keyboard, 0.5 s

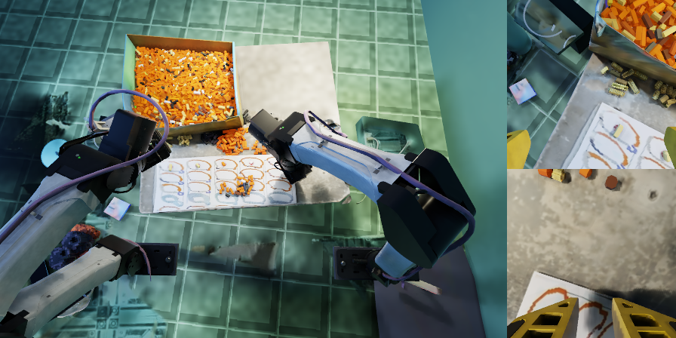R 105 686 184, 22 98 5, 45 -6 -89, 22. L -286 595 193, -28 86 43, 84 0 54, 94. Camera 725, -1 97 25, 100 1 0

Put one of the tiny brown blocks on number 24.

R> d56 f1 s7 i1 e2 l2
